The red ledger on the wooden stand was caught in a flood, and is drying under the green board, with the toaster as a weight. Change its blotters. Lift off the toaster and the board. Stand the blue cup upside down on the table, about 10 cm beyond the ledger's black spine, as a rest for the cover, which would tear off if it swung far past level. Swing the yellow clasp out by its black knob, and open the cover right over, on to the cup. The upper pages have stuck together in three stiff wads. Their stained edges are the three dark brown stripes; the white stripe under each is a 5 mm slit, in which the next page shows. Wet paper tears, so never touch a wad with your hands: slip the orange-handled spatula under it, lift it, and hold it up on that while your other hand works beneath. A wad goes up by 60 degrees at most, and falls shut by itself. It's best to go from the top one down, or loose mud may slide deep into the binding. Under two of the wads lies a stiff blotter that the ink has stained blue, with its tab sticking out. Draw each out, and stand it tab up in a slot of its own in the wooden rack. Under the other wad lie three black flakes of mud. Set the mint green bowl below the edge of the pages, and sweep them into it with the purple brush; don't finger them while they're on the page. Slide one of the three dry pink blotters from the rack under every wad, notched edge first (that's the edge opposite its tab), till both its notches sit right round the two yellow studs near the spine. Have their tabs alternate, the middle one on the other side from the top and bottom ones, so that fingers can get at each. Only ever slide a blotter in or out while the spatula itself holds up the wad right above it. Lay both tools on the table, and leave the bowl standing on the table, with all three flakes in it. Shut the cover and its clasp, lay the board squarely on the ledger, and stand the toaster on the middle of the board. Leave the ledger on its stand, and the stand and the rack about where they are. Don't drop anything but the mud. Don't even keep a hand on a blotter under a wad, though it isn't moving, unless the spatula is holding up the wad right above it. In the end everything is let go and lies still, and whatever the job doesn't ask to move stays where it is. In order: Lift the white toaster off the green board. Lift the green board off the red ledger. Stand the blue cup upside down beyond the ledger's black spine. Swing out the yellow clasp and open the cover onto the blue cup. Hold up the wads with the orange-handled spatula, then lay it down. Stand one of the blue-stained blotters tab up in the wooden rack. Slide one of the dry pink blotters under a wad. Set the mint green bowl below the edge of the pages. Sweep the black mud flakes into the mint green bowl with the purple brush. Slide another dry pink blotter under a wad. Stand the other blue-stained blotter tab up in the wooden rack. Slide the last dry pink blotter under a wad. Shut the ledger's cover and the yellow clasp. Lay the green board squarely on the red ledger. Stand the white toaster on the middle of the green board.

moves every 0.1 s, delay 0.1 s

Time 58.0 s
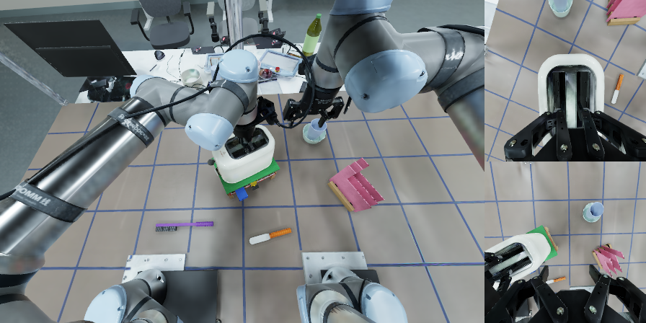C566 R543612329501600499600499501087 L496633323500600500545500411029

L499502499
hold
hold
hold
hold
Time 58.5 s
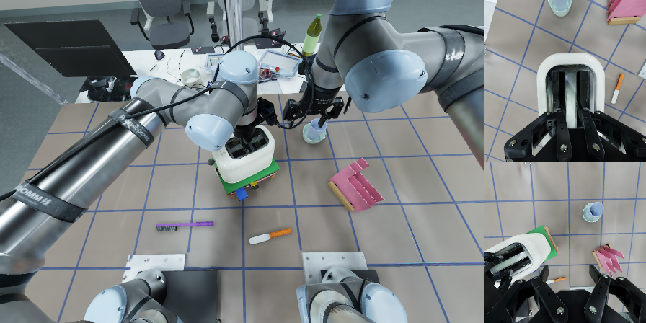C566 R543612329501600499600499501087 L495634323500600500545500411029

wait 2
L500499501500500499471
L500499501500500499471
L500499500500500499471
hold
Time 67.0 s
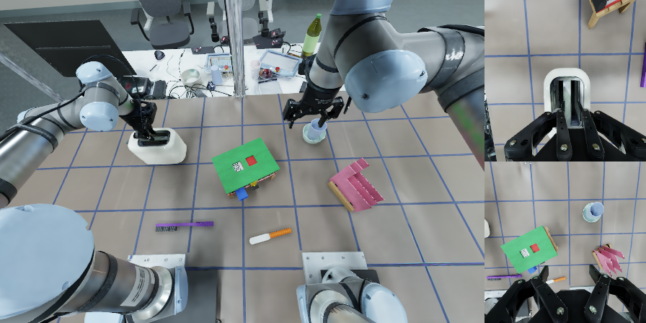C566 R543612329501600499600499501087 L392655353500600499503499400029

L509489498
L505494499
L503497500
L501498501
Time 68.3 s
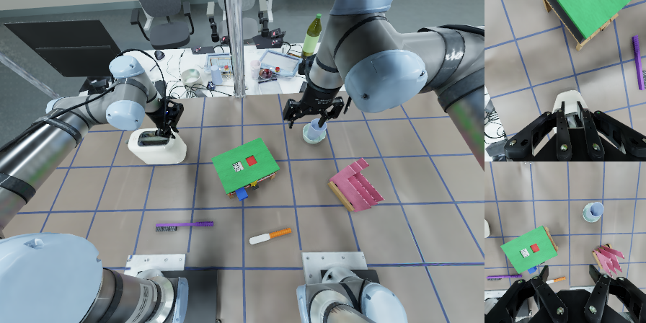C566 R543612329501600499600499501087 L423652352500600500474500404029

L643515461500547500500
L608512466499536500500
L632514449499545500500
L599512458499534500500
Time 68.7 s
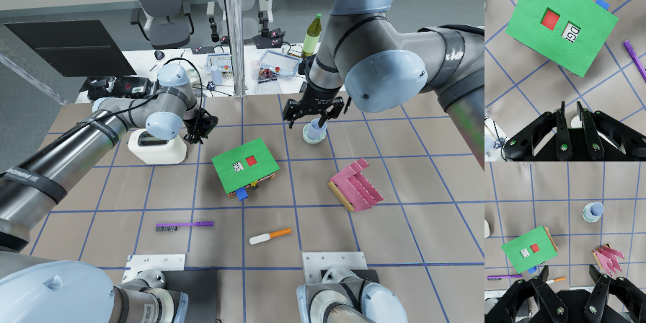C566 R543612329501600499600499501087 L454654345500600500442500419029

L613513444499540500500
L610512438500540500500
L586510449500531500500
L569509455500526500500
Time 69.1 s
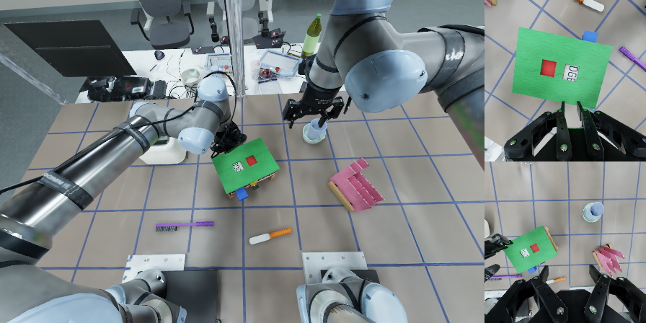C566 R543612329501600499600499501087 L481656333500600500419500441029

L543508470500516500500
L525506482499510501500
L513505490499505501500
L506504495
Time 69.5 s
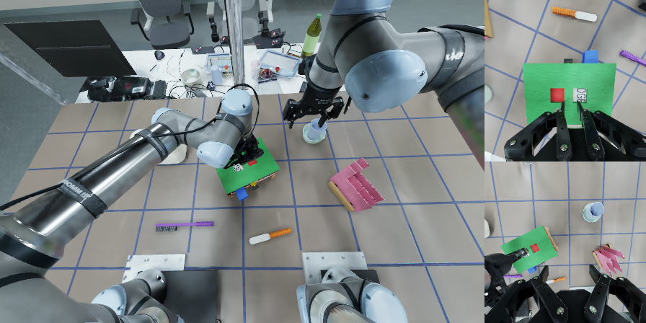C566 R543612329501600499600499501087 L494657324500600500410501456029

L503503498
L501503499
L500503500
L499502500
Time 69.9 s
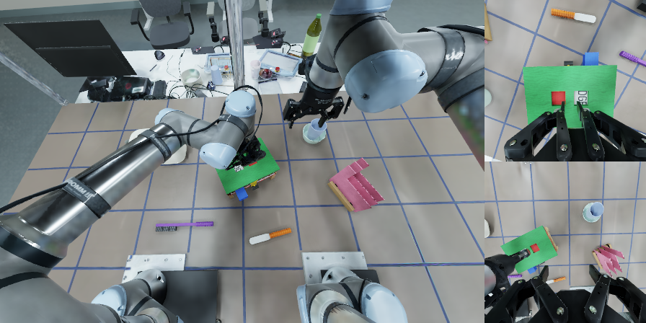C566 R543612329501600499600499501087 L495658323500600500410500457029

hold
hold
hold
hold
L500506500500500500515
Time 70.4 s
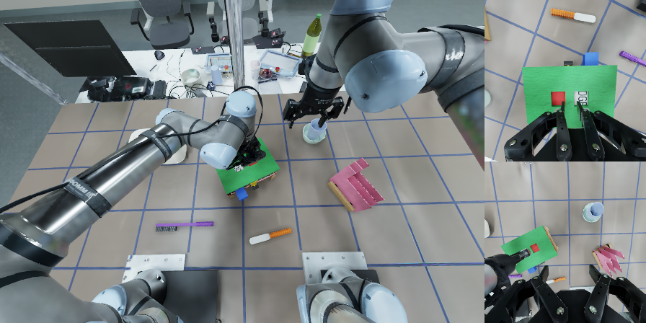C566 R543612329501600499600499501087 L495658323500600499410499457029

L500512499500500500515
L500518499500500500515
L500522499500500500515
L500519499
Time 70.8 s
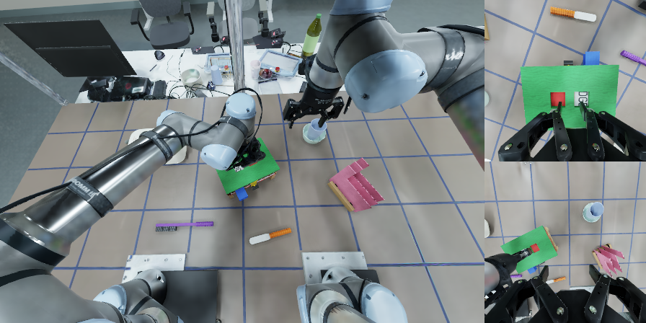C566 R543612329501600499600499501087 L495661323500600499410499457043

L501519499
L501519499
L501517499
L501516499
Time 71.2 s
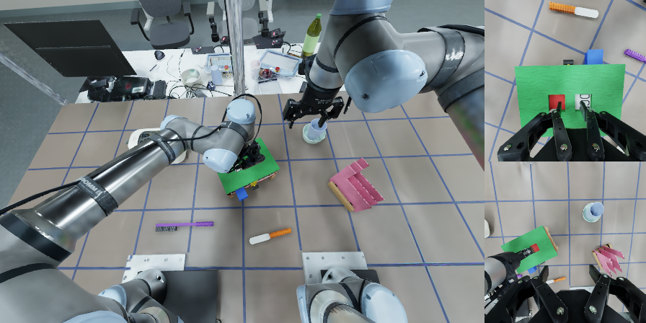C566 R543612329501600499600499501087 L495665323500600499410499457044

L500512500
L500509500
L500506500
L501504500
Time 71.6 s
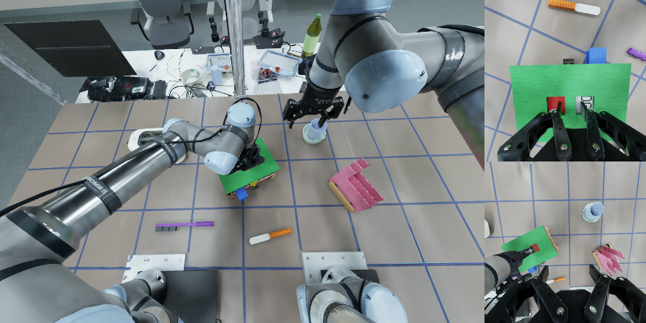C566 R543612329501600499600499501087 L495669323500600499410499457044

L501503500500500500460
L501502499500500500460
L500501499500500500460
hold
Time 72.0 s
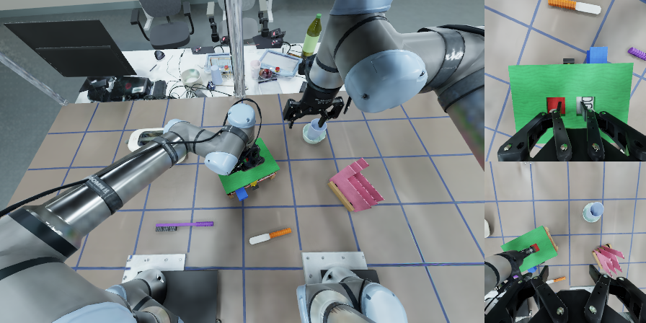C566 R543612329501600499600499501087 L495669323500600500410500457037

L499499498500500500471
L501496498500500500476
L501496498500500500476
L501496498500500500476
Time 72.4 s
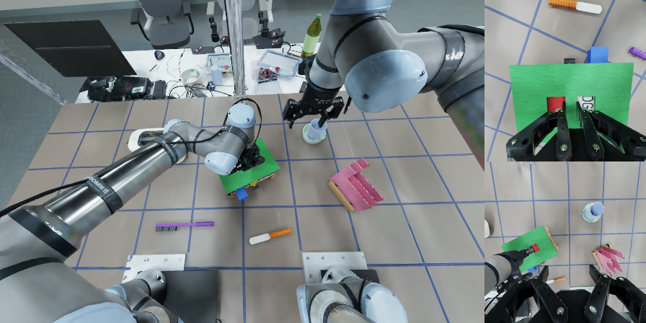C566 R543612329501600499600499501087 L495669323500600500410500457025

L501497499
L501497500
L500497500
L500497500
L497479502500502500490
L494462504500503500490
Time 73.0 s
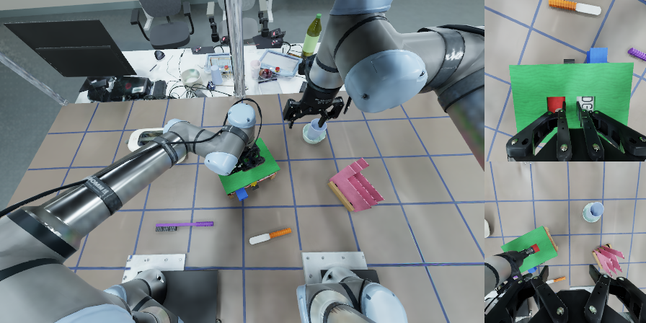C566 R543612329501600499600499501087 L495668323500600500410500457025

L480453512500508500490
L467449520500513500490
L455450526500517500490
L448451530500520500490
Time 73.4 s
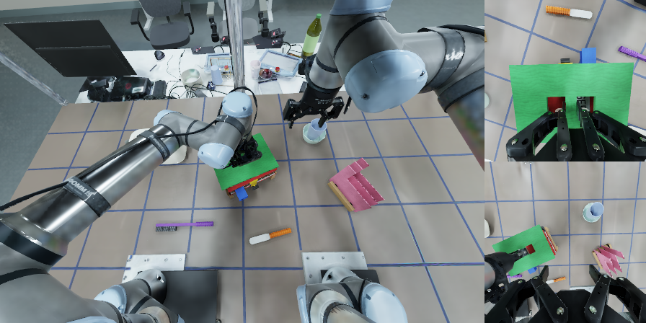C566 R543612329501600499600499501087 L491658325500600500407500462025

L458464524500516500490
L470476517500511500490
L483487510500507500490
L491494505500503500490
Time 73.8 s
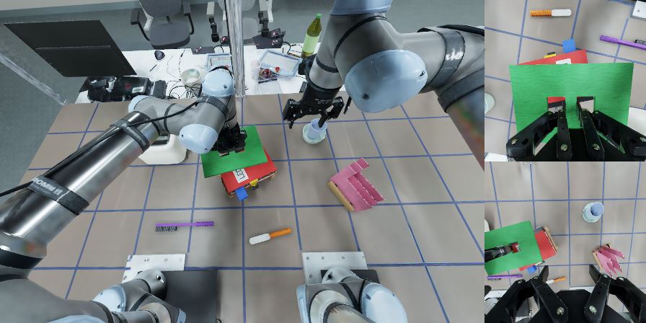C566 R543612329501600499600499501087 L481649331500600500403500475025

L496497503
L498499501
hold
hold
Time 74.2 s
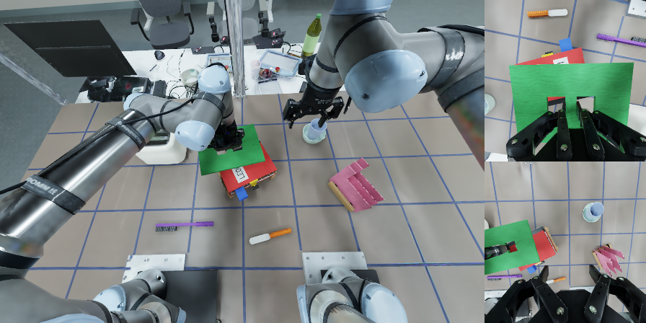C566 R543612329501600499600499501087 L480648332500600500403500477025

L494501504
L479503513500502500490
L454506527500503500490
L425510540500505500490
L395514551500507500490
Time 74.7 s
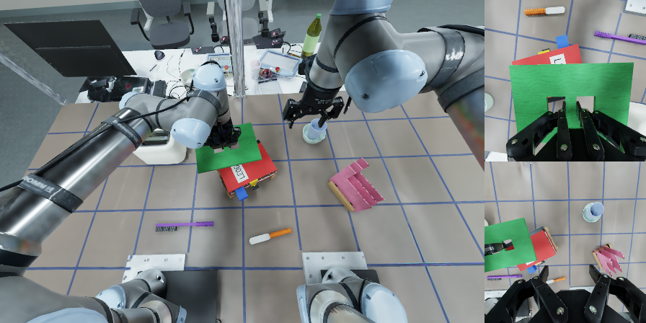C566 R543612329501600499600499501087 L473648336500600500402500479025

L369518555500509500490
L392515543500507500490
L377516539500508500490
L366517533499508500490
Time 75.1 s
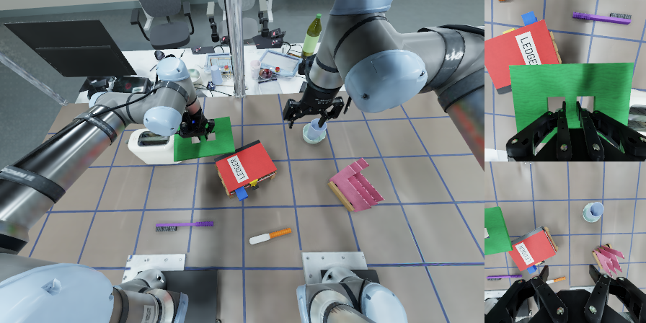C566 R543612329501600499600499501087 L448650347500600500401500485025

L392515524499506500490
L380516519499507500490
L377516513499507500490
L375516507500507500490
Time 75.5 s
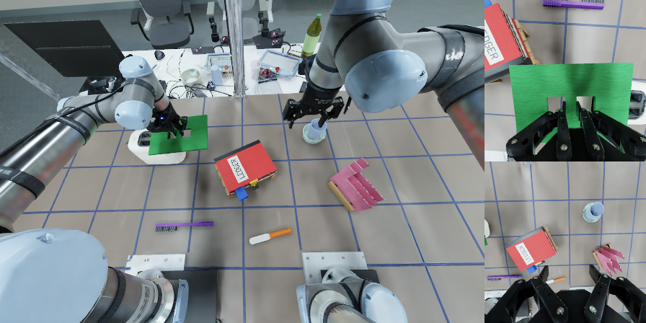C566 R543612329501600499600499501087 L420653354500600500400500491025

L384515502500507500490
L409512499500505500490
L439509497500504500490
L465507497
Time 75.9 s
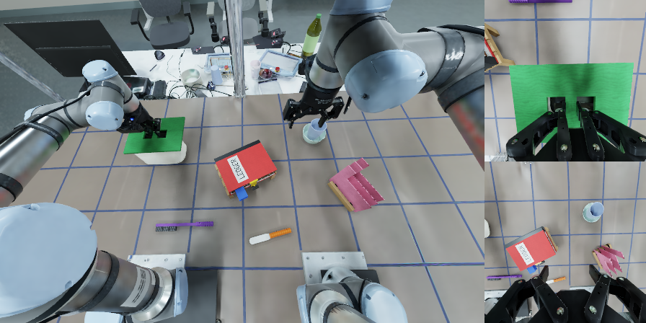C566 R543612329501600499600499501087 L392656356500600500400500496025

L482505498
L492505499
L497504499
L500504499
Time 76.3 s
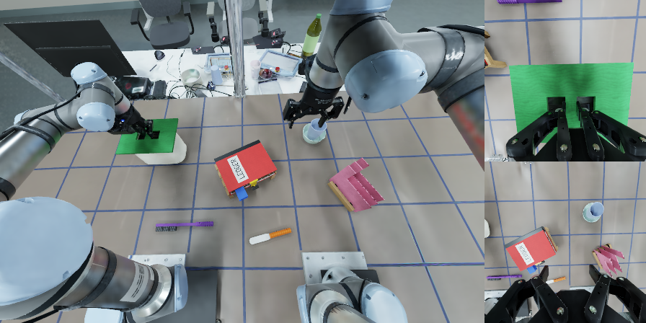C566 R543612329501600499600499501087 L385657356500600501400500498025

L501503499
L501502500
hold
hold
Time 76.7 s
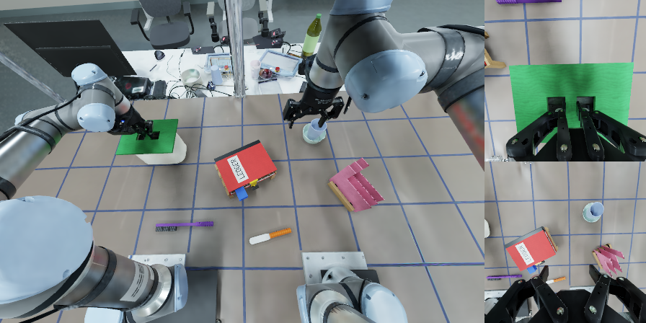C566 R543612329501600499600499501087 L385658355500600500400500498025

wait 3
L501504500
L500508500
L500511500
L500513500
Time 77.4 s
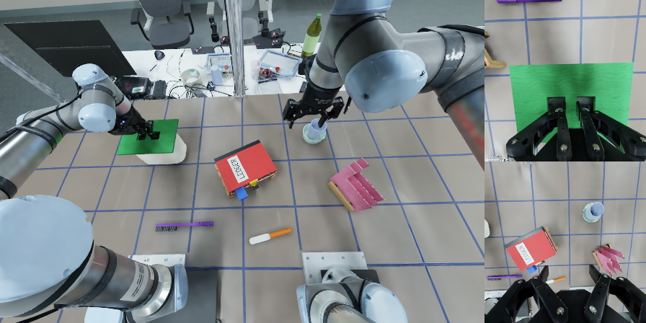C566 R543612329501600499600499501087 L385658356500600500400500498025

L500511500
L500509500
L500506499
L500504499
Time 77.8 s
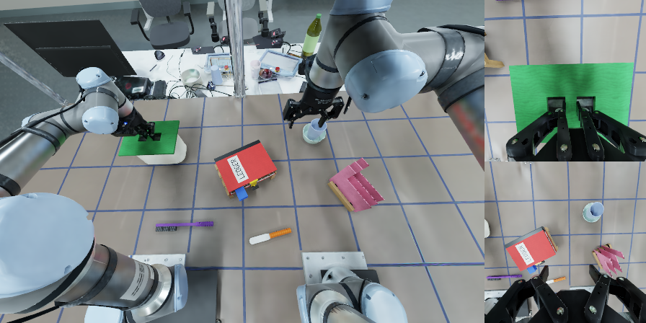C566 R543612329501600499600499501087 L385661356500600500400500498025

L500503499500500500516
L500502499500500500516
L500502499499500500516
L500501499499500500516
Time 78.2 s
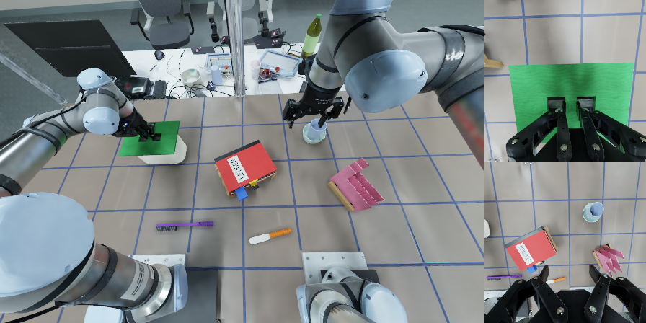C566 R543612329501600499600499501087 L385661356500600500400500498028

L500501499499500500511
hold
hold
hold
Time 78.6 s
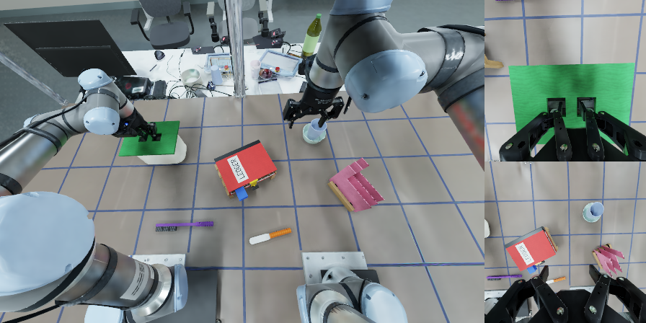C566 R543612329501600499600499501087 L386662355500600500400500498040

hold
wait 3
L500477500501500500540
L500454500501500500540
L500455500501500500540
